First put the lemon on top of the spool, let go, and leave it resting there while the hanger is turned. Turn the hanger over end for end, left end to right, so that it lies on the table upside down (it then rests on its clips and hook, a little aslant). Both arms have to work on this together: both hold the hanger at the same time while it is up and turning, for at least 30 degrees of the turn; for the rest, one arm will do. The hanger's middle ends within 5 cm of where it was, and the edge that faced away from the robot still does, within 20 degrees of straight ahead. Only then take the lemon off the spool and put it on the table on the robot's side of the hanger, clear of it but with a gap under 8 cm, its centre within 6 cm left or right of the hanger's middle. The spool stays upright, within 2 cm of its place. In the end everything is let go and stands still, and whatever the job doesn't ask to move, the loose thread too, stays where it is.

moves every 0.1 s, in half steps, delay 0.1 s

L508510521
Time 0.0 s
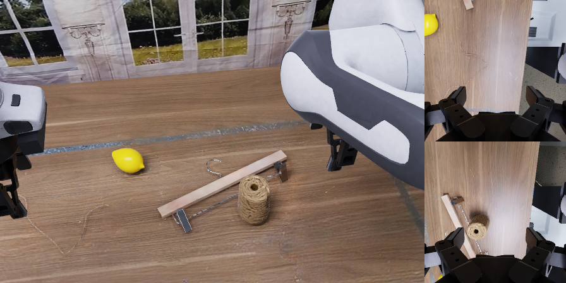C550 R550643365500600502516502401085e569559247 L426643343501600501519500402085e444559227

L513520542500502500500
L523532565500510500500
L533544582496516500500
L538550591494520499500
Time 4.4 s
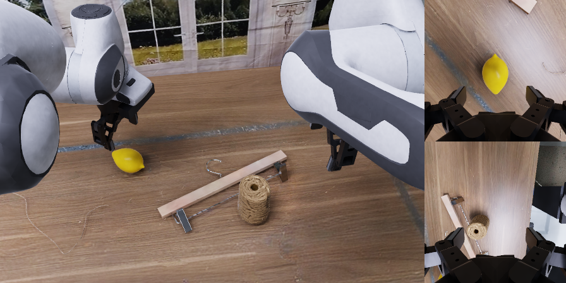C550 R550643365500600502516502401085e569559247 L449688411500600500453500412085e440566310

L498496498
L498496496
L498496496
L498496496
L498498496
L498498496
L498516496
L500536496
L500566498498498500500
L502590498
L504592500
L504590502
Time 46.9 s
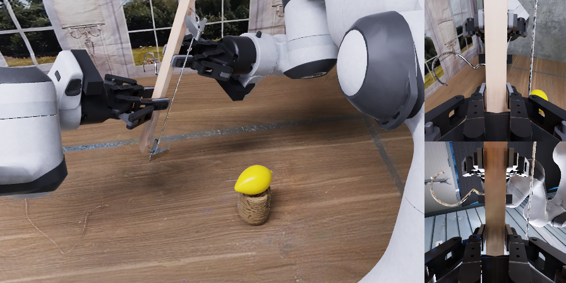C550 R484618399418464455548500412026e563572337 L477641395582536545548499412026e432552271

R500502500500500498519
R500502500500500498514
hold
hold
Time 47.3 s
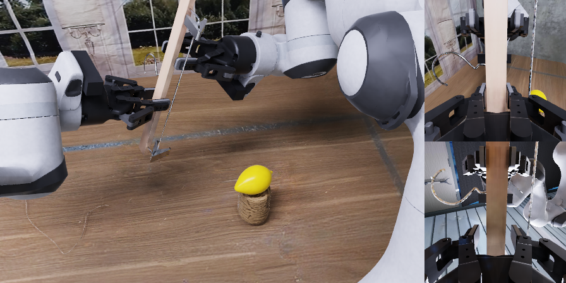C550 R484618399418464455548500412045e563572337 L477641395582535544548498412026e432552271

L498498502
L498498502
L498498502
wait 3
R521512509
R540522519
R568530522
R588534519
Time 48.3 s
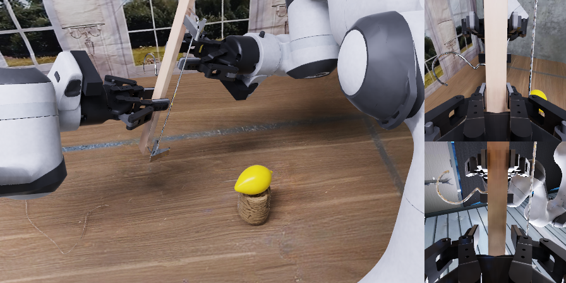C550 R486619401417464457546499411045e563573338 L477641395582535544548499412026e431552271

R599534514
R574526507
R571522492504496500500
R571518478506494497500
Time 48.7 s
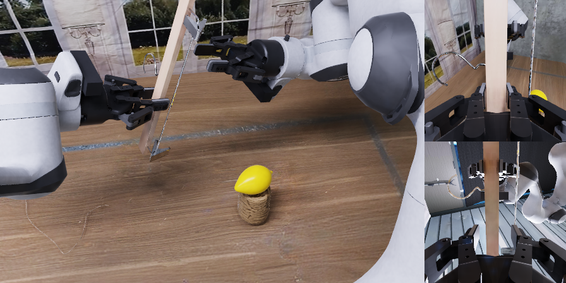C550 R499624404416464458545498411045e568575340 L477641395582535544548499412026e431552271

R583518465509494495500
R566512470508496497500
R570510466509500491500 L502504502498502502490
R573510460512500485500 L504508502498502504490
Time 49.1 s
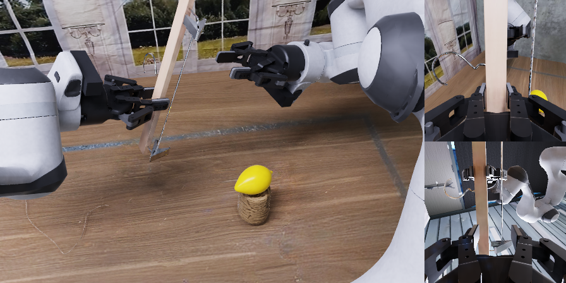C550 R509627402416466457546497411045e571576340 L477641395582535545548499412026e431552271

R583512449515500480500 L505514505497502508490
R564502453512502483500 L505514505495502507490
R566500449513504479500 L511528507492506515490
R569502446515504476500 L517542510487508523490
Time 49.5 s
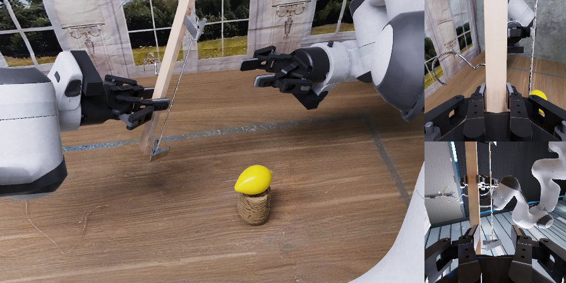C550 R520630400413476457545495411045e574574338 L477641395583535544548499412026e432552271

R576510440515504472500 L520554515484510530490
R581512441518506466500 L526566521480510534490
R585514442518508464500 L529574526477510538490
R575512444518506466500 L529574530479510538490
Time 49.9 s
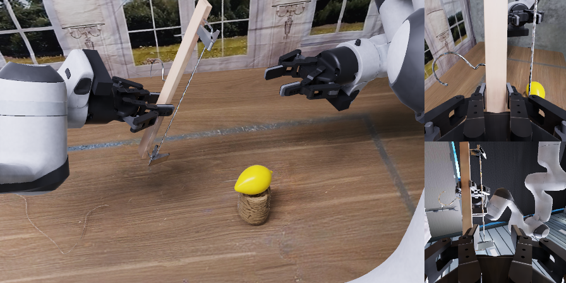C550 R532632395410490457543493410045e576569332 L480645394581545539543500410026e433552273

R575512444518506466500 L530576532477510540490
R575516442519506462500 L530578534477510542490
R562516449518504468500 L525570531480508536490
R567516447518506466500 L526572533481508538490
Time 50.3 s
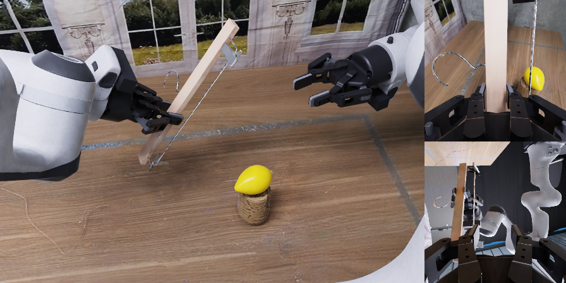C550 R545634390409510460539491408045e576564324 L484653395574560529538498407026e438552278

R571516446521506462500 L526578533481510542490
R556514452518504468500 L521566531484508536490
R558512450518504466500 L524570533481508538490
R564514449519504460500 L524578535481510542490
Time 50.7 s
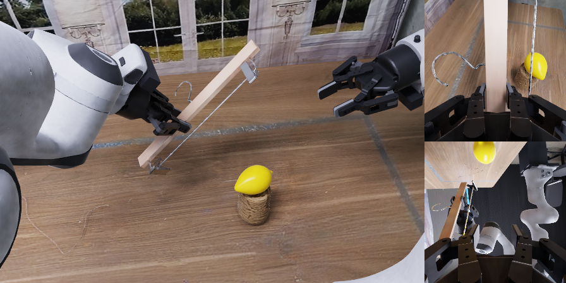C550 R556636386411528465534491406045e576559316 L487661397566573520533496406026e444554285

R571520446522504454500 L524586535478510548490
R573518446522506452500 L528592538478512550490
R567514445524506450500 L528598536478512552490
R563512447522506450500 L526600533478514552490
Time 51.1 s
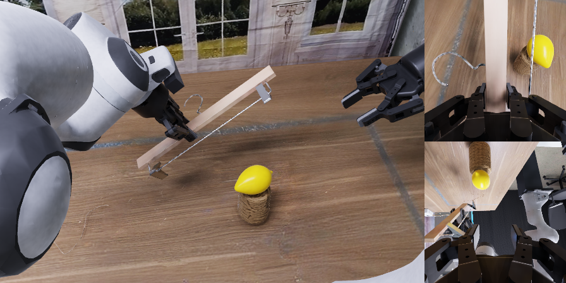C550 R567639383419550470529491405045e574555306 L490670398551586508527492404026e450558292

R554510448522506450500 L521600531478514550490
R550510452520506450500 L517598528478514550490
R544512455518508448500 L511598527478514550490
R539512456518508448500 L509596525480514552490
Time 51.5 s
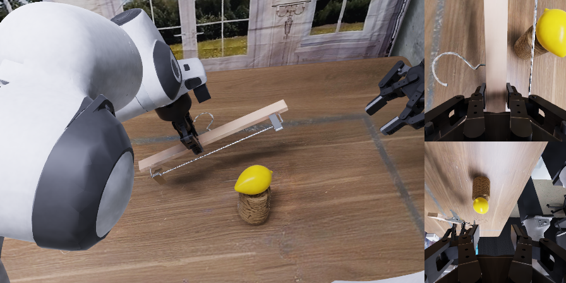C550 R577641379433571480524494403045e570552294 L493683399531595494522487403026e460564301

R533512460518508448500 L505598525482514548490
R527512461518506448500 L503602523484512546490
R521510462515504457500 L500600520490508535490
R514510463512502469500 L498592518495504526490
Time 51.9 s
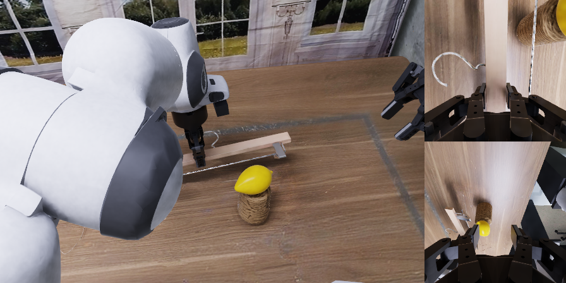C550 R584642377452587489518498402045e565551281 L495696399512598482518481403026e468573309

R512510467507502477500 L496580516498502518490
R513510471504500482500 L494558515500500514490
R511510477501500488500 L500546516503500510490
R509510479501498492500 L504538519505500509490
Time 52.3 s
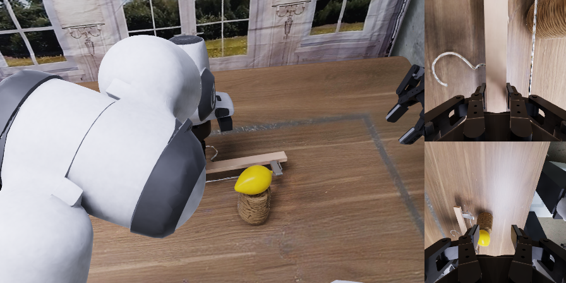C550 R585642375460591493516500401045e562551274 L494706399506598479517478404026e473579314

R506508481501498492500 L506536519505500509490
R506508481501498492500 L506536517505500507490
R506508481501498492500 L506532517505500507490
R504508480501498494500 L506532517503500506490
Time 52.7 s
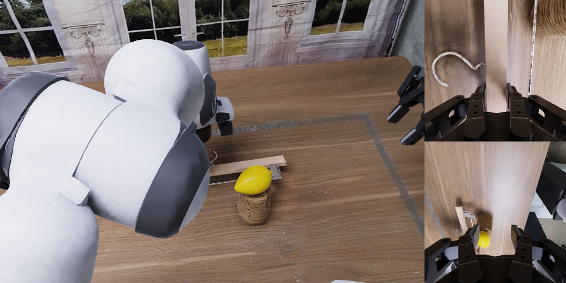C550 R586643375461592494516500401045e562551274 L494709398504598479517478404026e474581315

R502506482 L506532517503500506490
R502502486 L506530519504498504490
R501500490 L506530519505498505490
R502498496 L506530519505498505490
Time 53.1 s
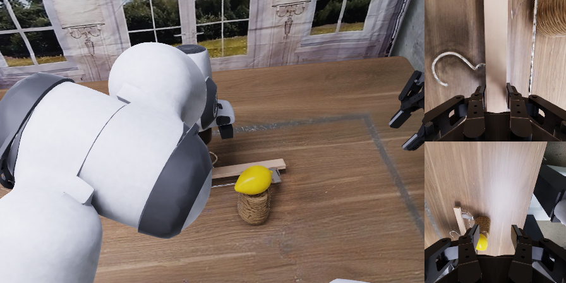C550 R586644373463593493516499401045e561551272 L494711398504598478517478404026e475582315

L506526519505498505490
L506522517
R502502504 L508520517
R502502502 L508518517
